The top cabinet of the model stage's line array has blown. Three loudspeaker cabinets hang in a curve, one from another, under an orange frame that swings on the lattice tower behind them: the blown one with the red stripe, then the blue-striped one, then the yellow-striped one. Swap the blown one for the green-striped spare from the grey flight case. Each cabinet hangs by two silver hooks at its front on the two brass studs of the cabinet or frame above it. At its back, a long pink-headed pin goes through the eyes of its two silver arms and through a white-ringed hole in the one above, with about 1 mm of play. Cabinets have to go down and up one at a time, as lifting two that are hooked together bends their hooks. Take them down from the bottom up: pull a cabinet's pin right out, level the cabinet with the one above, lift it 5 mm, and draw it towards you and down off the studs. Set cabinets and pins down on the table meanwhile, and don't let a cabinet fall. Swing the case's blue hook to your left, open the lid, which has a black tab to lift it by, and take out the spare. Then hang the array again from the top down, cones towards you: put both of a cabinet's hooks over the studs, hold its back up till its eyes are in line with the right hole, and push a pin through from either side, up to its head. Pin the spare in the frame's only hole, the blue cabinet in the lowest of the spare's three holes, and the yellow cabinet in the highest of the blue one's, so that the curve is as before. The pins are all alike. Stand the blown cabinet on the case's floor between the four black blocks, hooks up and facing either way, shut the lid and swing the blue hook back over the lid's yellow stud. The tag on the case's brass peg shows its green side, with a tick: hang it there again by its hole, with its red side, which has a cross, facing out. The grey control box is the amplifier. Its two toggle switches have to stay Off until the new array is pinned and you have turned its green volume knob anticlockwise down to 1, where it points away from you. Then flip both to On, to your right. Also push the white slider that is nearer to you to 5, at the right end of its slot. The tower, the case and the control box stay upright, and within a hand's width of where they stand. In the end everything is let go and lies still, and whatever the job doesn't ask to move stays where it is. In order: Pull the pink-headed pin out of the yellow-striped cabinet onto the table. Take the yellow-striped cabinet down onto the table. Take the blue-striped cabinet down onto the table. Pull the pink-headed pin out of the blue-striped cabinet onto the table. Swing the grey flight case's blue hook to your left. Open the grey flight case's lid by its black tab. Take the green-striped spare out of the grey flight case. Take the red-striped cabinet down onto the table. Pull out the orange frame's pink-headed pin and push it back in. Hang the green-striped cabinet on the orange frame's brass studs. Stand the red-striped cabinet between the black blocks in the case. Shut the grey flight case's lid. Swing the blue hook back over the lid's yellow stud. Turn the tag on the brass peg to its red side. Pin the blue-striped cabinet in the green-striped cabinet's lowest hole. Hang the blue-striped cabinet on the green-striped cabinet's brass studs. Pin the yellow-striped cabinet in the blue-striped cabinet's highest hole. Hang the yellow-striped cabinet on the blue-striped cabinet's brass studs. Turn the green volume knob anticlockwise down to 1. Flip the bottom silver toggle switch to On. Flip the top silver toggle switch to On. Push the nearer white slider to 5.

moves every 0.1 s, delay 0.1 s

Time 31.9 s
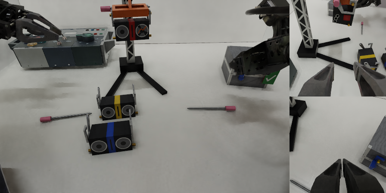C537 R561559353473554579594498534000 L447539360592537513513501401029

R525515504498524500500
R524515504498524500500
R524514505499525500500
R524513507499524500500
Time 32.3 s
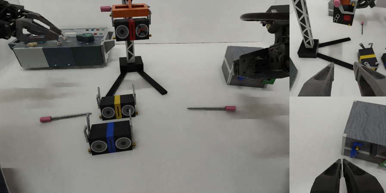C537 R570564354497557582600498505000 L447539360592537513513501401029

R524512509500524500500
R515508507500516500500
R505504504501508500500
R499501503
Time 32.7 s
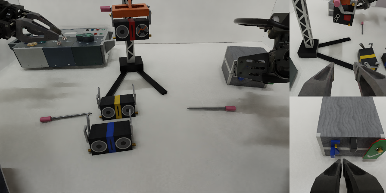C537 R577567356515558580599497484000 L447539360592537513513501401029

R498500503
R497499503
R497500503
R497500501
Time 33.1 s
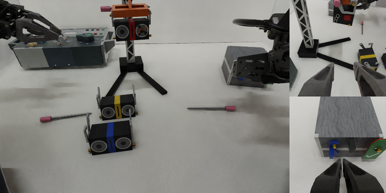C537 R577567356515557581599497483000 L447539360592537513513501401029

hold
hold
hold
hold
